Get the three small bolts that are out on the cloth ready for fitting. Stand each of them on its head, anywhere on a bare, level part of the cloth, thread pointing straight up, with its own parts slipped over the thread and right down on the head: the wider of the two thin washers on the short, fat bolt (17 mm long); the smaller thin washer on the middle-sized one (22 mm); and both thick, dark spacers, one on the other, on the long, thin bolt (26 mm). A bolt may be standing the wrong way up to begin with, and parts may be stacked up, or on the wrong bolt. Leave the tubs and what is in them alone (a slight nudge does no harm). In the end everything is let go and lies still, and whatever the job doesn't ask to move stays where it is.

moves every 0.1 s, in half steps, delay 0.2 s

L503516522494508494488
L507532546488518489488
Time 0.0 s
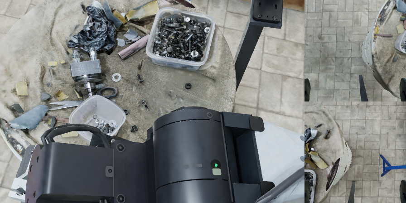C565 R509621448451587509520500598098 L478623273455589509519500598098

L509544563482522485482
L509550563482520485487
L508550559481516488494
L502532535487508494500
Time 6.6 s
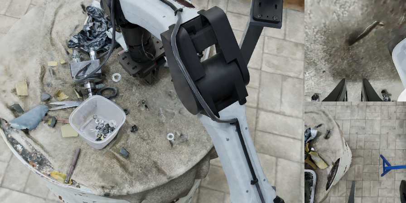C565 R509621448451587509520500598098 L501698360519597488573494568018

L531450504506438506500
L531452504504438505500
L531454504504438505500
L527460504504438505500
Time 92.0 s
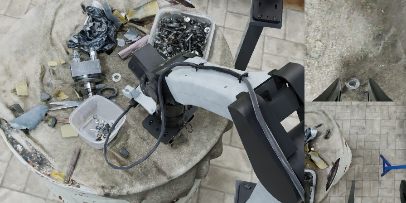C565 R509621448451587509520500598098 L508697326500600501565500576031

L509516489494500496500
L507516489494500496500
L509516490494502496500
L508514491494502496500
L506512494494500496500
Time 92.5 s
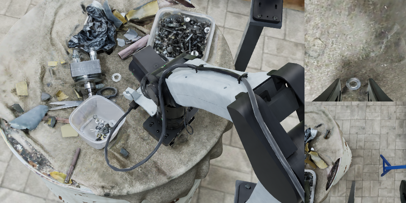C565 R509621448451587509520500598098 L509698325501600500565500576031

L503508497
L503504497
L501504497
L501504497
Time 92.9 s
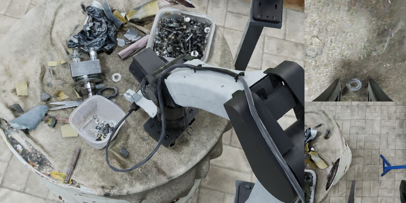C565 R509621448451587509520500598098 L509699324501600499565500576031

L501504497
L501504497
L501504497
L501504497
L502504499
L503504497
L501504497
L501506497
L501508497
L503508497
L501508497
L501508497
L501508497
L503508497
L503508497
L501508497
L501508497
L501508497
L503508497
L503508497
L501508497
L501508497
L503508497497500499481
L501508497497500499481
L504506499499500498491
L504506499
L504506499
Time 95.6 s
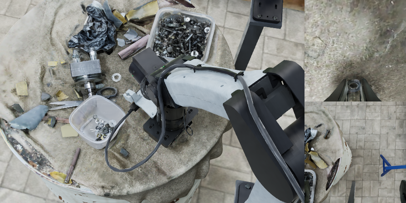C565 R509621448451587509520500598098 L509699324501600498565501576016

L504506499
L498490507504500501506
L493474515508500504500
L486454534511496507500
L480436553515490507500
L469428583521482512500
L465430601524478513500
L474440596520478510500
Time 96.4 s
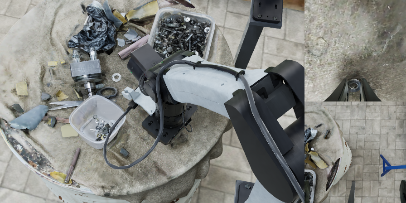C565 R509621448451587509520500598098 L506695328499600500562500578016

L477452593516476505500
L479456592516474503500
L477456593518474504500
L479458594518472504500
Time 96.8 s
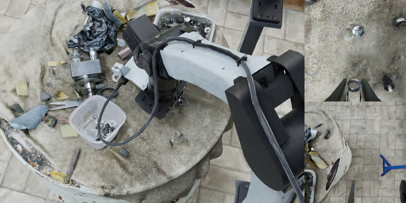C565 R509621448451587509520500598098 L502689341495600507554497584016

L481460587518474502500
L484464582518476502500
L489466565515480501500
L497482546511484501500
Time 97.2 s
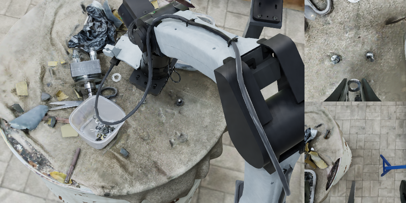C565 R509621448451587509520500598098 L498687352492599512544493590016

L504494530508490499500
L506500523506494500500
L507502521506496500500
L510504516
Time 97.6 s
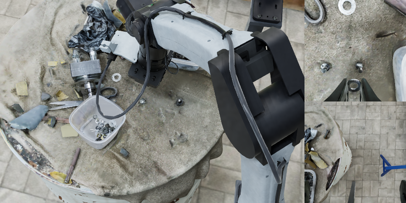C565 R509621448451587509520500598098 L497688356491599514538491592016

L514508510503498497500
L516512505
L516514505501498496500
L515508506
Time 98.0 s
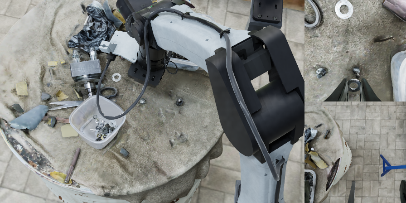C565 R509621448451587509520500598098 L497689356491599514537490592016

L513502508
L512496511
L512494511
L512494511
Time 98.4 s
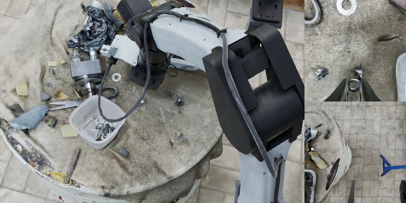C565 R509621448451587509520500598098 L497691356491599513536491593016

L512494511
L510494509
L504494507
L501494504
L499494503
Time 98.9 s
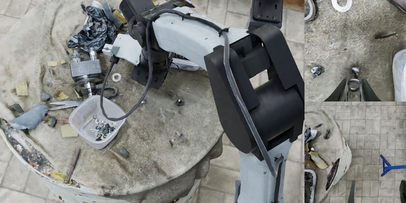C565 R509621448451587509520500598098 L499691357492599514536490593016

L499494503
L499494503
L499494503
L499494503
L499494503
L499494503
L499496503
L499494503
L498500505
L496506508
L496508508
L499510504
L499512503
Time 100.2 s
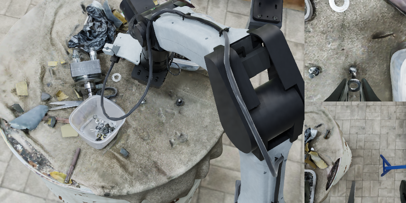C565 R509621448451587509520500598098 L499691358492598515536489593016

L500514500
L499514498
L501514497
L501514497
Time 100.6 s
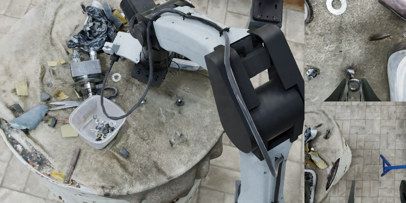C565 R509621448451587509520500598098 L498691358491598516536488593016

L501514497
L501514497
L501512497
L501508497
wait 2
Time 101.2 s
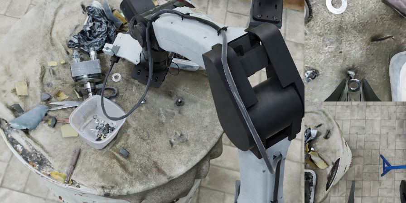C565 R509621448451587509520500598098 L499692358492599515536489593016

hold
L501506497498500501500
L502512495496500499500
L502514495
L502516493495500498500
L502514493
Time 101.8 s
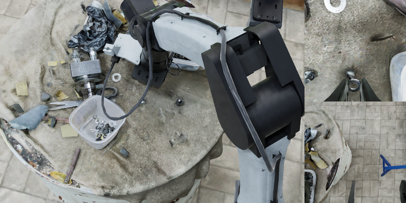C565 R509621448451587509520500598098 L499694358493599514536490593016

L502510495
L501508496
L502508493
L502508493
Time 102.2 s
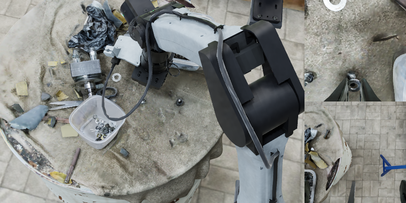C565 R509621448451587509520500598098 L499695358493599514536490593016

L502508493
L502508493
L502508493
L502508493
L502508493
L502506493
L501504496
L497492503
L497490503
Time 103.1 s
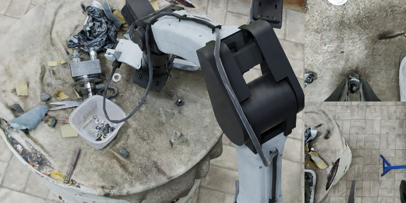C565 R509621448451587509520500598098 L500697357494599512536491593016

L497490503
L496494506
L496498508
L496504508
L496510508
L497510503
L500510500
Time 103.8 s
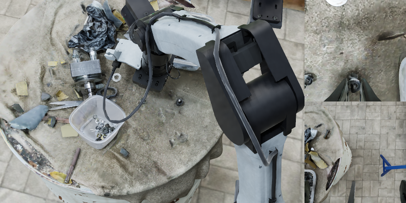C565 R509621448451587509520500598098 L499697358493599513536490593016

L501508497
L501508497
L501508497
L501508497
L501508497
L501506497
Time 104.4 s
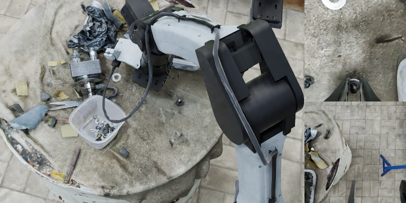C565 R509621448451587509520500598098 L499697358493599513536490593016

hold
hold
hold
L500500500498500501518
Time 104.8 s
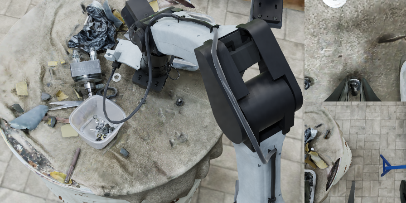C565 R509621448451587509520500598098 L499698358493599513536491593016

L500500500500500500518
L500500500500500500510
hold
hold
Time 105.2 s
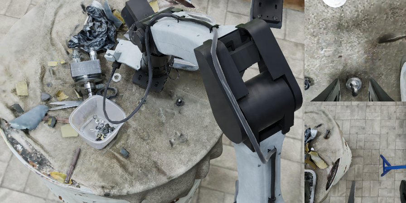C565 R509621448451587509520500598098 L499698358493599512536491593033

hold
L494478508503500503500
L491458518508500506500
L491444518511500507500
L489430518513500508500
L481404524516500509500
L472378531519498512500
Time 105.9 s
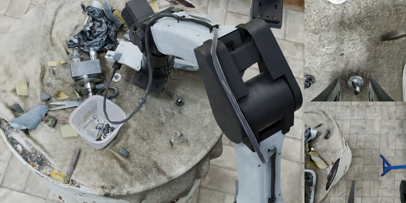C565 R509621448451587509520500598098 L500698356494599511536492593033

L444380540516488522500
L421394540512480528500
L426420532507480525500
L417454522500476525500
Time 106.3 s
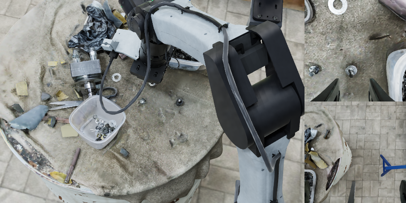C565 R509621448451587509520500598098 L496685360489598514534491594033

L408486515496472525500
L412500509493472523500
L432518498494476519500
L448526497496480518500
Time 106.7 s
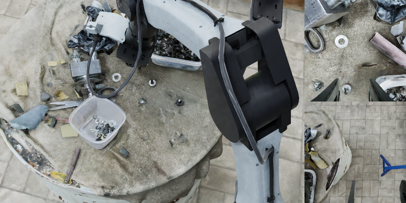C565 R509621448451587509520500598098 L485683364478597510524495597033

L458534495497484516500
L466538488493486511500
L476540481490488508500
L479526482491492505500
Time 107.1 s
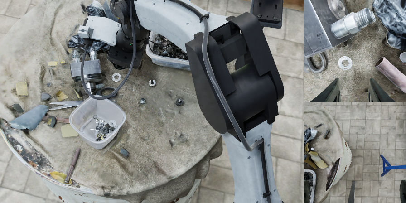C565 R509621448451587509520500598098 L480688365470595508517497598033

L484520484495494504500
L485518488498496505500
L485520488497496503500
L487522486496496501500
